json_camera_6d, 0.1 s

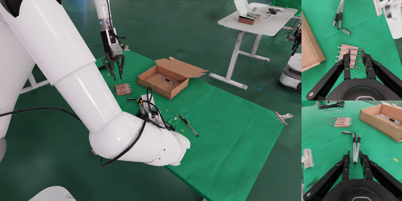R -39 52 947, -25 -20 95, 96 -18 21, 25. L -174 -120 1030, 15 92 36, -89 28 -35, 30. Camera 663, 0 -77 -63
{"right": {"position": [-0.039, 0.052, 0.947], "rotation": [-0.128, -0.963, -0.239, 0.961, -0.181, 0.212], "gripper": 0.025}, "left": {"position": [-0.174, -0.120, 1.030], "rotation": [0.427, 0.266, -0.864, -0.892, 0.283, -0.354], "gripper": 0.030}}

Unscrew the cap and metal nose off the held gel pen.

{"right": {"position": [-0.039, 0.054, 0.950], "rotation": [-0.126, -0.963, -0.240, 0.961, -0.178, 0.212], "gripper": 0.000}, "left": {"position": [-0.174, -0.120, 1.030], "rotation": [0.427, 0.265, -0.864, -0.892, 0.282, -0.354], "gripper": 0.030}}
